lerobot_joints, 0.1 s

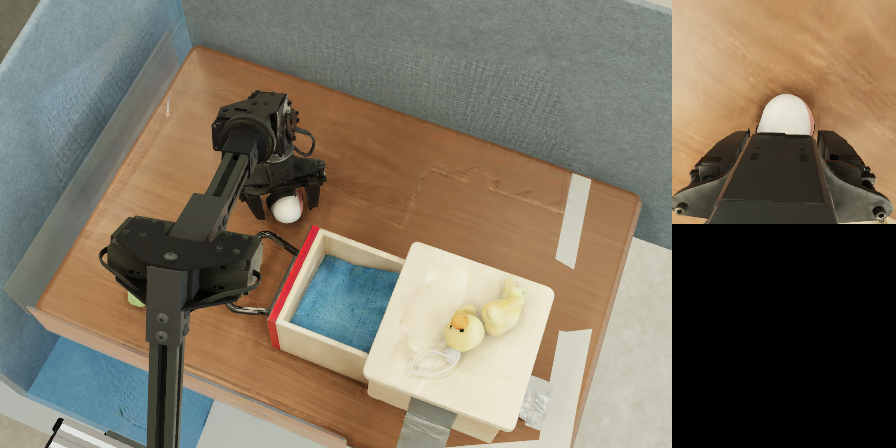R joints 16 40 -9 -5 66 -22, 378 94 28, -15 -12 -98, 64 -76 0, 50. Camera 7 -155 871, 40 20 -90, 45 -89 0
{"j1.pos": 15.7, "j2.pos": 39.6, "j3.pos": -8.9, "j4.pos": -4.7, "j5.pos": 66.4, "j6.pos": -22.3, "grip.pos": 98}

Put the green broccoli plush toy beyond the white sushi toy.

{"j1.pos": 16.1, "j2.pos": 31.6, "j3.pos": -6.3, "j4.pos": -3.3, "j5.pos": 69.8, "j6.pos": -14.0, "grip.pos": 100}
